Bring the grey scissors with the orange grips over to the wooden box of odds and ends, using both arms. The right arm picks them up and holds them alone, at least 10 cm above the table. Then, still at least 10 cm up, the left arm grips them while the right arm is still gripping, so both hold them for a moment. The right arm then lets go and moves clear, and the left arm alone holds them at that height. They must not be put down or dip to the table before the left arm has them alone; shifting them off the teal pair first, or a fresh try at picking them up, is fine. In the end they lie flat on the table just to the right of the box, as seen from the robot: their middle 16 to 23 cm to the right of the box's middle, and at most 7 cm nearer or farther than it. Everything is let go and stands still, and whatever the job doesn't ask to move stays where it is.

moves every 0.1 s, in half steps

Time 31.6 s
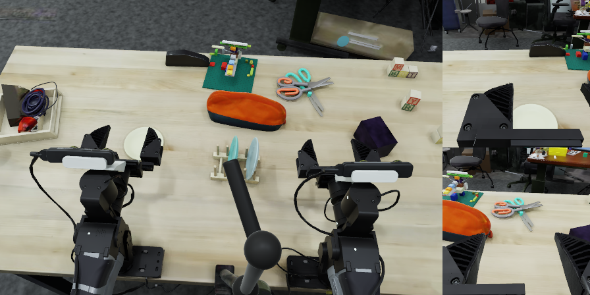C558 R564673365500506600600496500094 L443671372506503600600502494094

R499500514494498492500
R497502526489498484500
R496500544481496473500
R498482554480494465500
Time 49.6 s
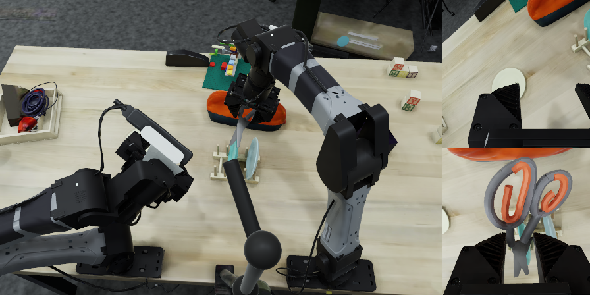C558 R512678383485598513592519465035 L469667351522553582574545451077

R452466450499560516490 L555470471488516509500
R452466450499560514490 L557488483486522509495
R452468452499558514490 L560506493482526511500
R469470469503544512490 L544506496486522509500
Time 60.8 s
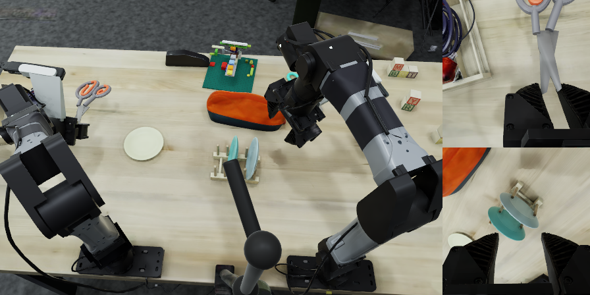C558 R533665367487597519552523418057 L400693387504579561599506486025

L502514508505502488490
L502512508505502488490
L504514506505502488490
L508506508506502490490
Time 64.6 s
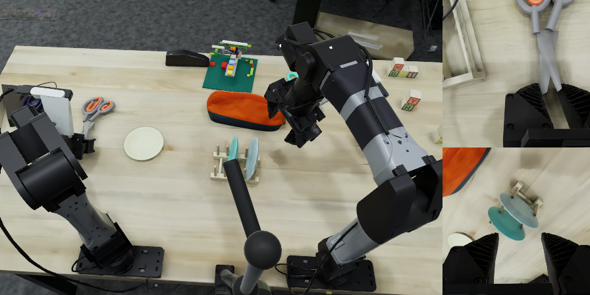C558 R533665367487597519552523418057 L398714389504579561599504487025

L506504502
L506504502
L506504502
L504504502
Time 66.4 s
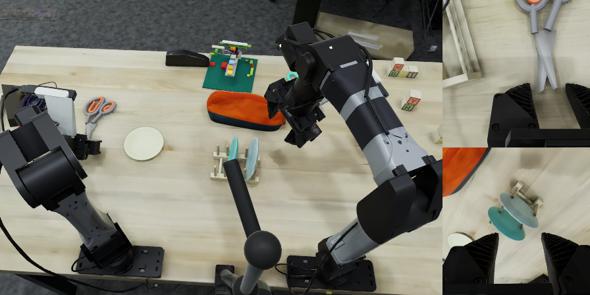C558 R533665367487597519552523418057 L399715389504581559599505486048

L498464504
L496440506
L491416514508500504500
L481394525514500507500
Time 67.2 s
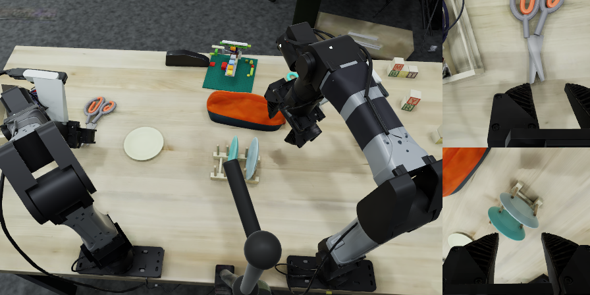C558 R533665367487597519552523418057 L400699387507583555599501486048

L487440521514500507500
L491458514510500506500
L493464512510500506500
L491464514510500506500
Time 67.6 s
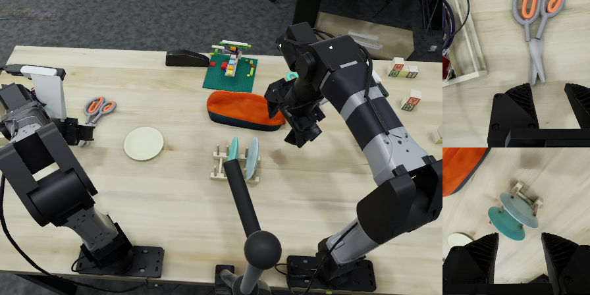C558 R533665367487597519552523418057 L400698387506583556599502486048

L491462514510500506500
L491466514510500506500
L494476508506500504500
L500490504
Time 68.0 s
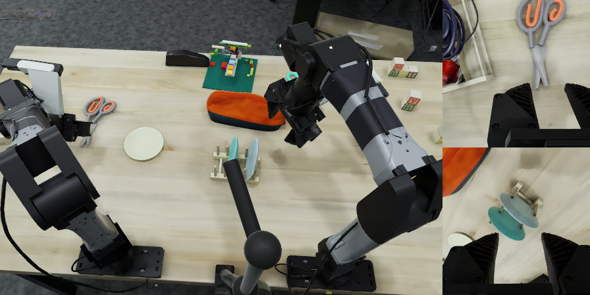C558 R533665367487597519552523418057 L399693389504581559599505486048

L500496504
hold
hold
hold
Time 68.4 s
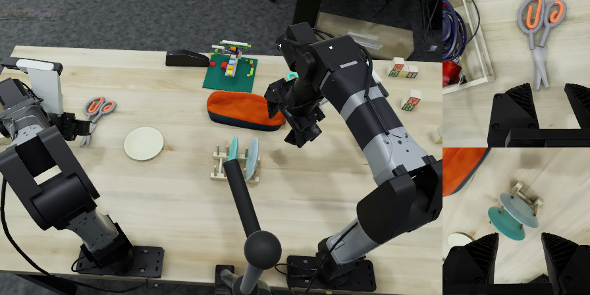C558 R533665367487597519552523418057 L399693389504580559599506486048

hold
hold
hold
hold
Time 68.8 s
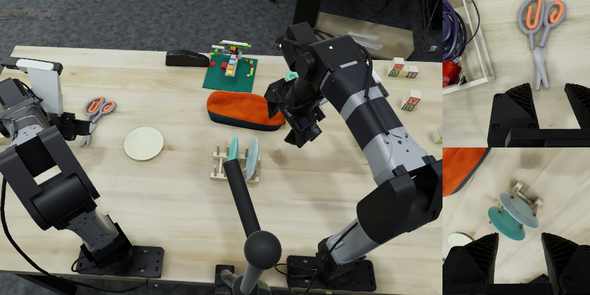C558 R533665367487597519552523418057 L399693389504580560599506486048

hold
hold
hold
hold
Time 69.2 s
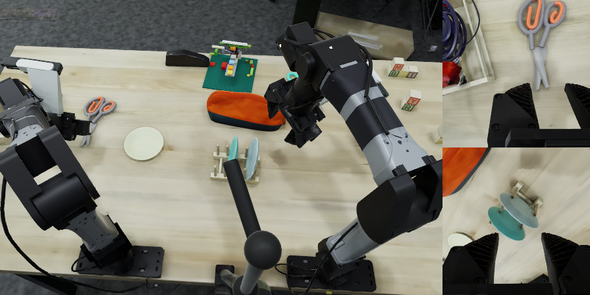C558 R533665367487597519552523418057 L399693390504580560599506486048

hold
hold
hold
hold
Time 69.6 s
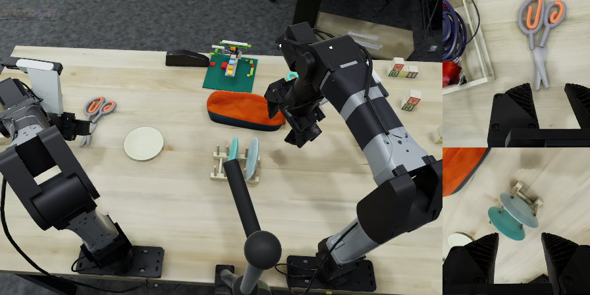C558 R533665367487597519552523418057 L399693389504580560599506486048

done
